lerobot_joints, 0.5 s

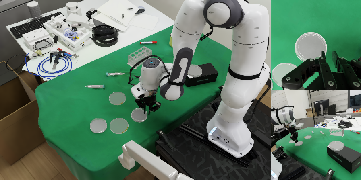R joints 7 17 17 -156 -27 171 -71, 329 197 57, 0 0 -100, -85 -52 0, 23. Camera -213 736 1053, 52 -43 -74, -63 -78 1
{"j1.pos": 7.3, "j2.pos": 17.4, "j3.pos": 17.2, "j4.pos": -155.9, "j5.pos": -27.0, "j6.pos": 171.3, "j7.pos": -71.2, "grip.pos": 26}

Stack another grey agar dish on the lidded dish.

{"j1.pos": 10.9, "j2.pos": 20.2, "j3.pos": 12.9, "j4.pos": -154.8, "j5.pos": -30.5, "j6.pos": 173.3, "j7.pos": -68.4, "grip.pos": 26}
